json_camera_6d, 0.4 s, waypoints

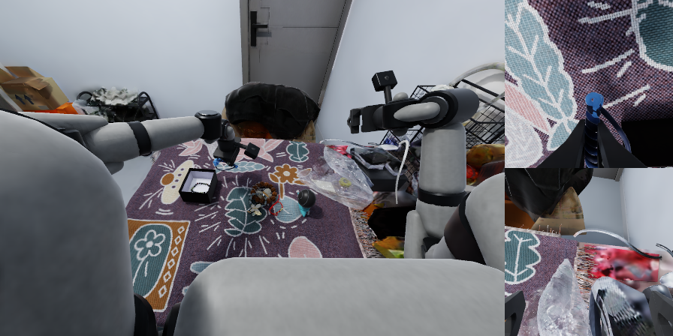R 345 -147 542, 8 -19 98, 99 -12 -10, 89. L -81 -18 668, 4 62 78, -29 76 -58, 8. Base. Camera 551, 0 -70 -72
{"right": {"position": [0.345, -0.147, 0.542], "rotation": [-0.136, -0.975, -0.177, 0.988, -0.120, -0.100], "gripper": 0.089}, "left": {"position": [-0.081, -0.018, 0.668], "rotation": [0.956, 0.207, -0.208, -0.291, 0.758, -0.583], "gripper": 0.008}, "base": [0.000, 0.000, 0.000]}

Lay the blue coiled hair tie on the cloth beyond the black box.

{"right": {"position": [0.345, -0.147, 0.542], "rotation": [-0.135, -0.975, -0.177, 0.988, -0.119, -0.100], "gripper": 0.089}, "left": {"position": [-0.193, -0.058, 0.720], "rotation": [0.982, 0.162, -0.098, -0.189, 0.803, -0.565], "gripper": 0.001}, "base": [0.000, 0.000, 0.000]}
